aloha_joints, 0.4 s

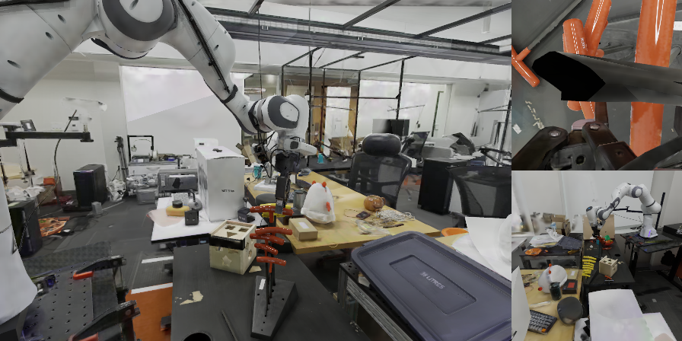R joints 4 43 -5 -85 -7 109 51, 628 -42 298, -32 -16 -93, 71 61 -35, 45. Camera 168 -567 562, 56 80 -20, 82 -58 0
[0.064, 0.752, -0.088, -1.477, -0.120, 1.903, 0.895, 0.52]

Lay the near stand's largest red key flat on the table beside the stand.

[0.062, 0.738, -0.087, -1.507, -0.119, 1.942, 0.885, 0.00]
